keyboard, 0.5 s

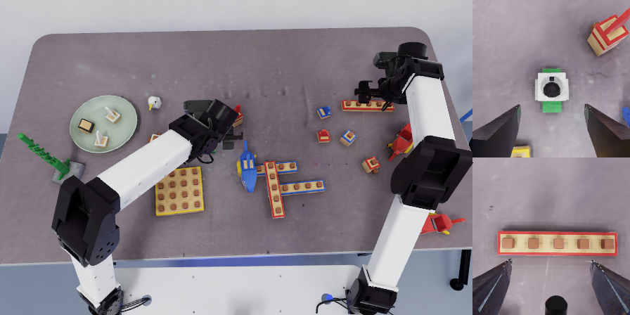R 409 779 536, 2 92 39, 100 -1 -2, 69. L -65 768 397, -2 87 49, 100 0 5, 56. Camera 866, 1 91 41, 100 -1 0

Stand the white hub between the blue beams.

R> s1 L> x1
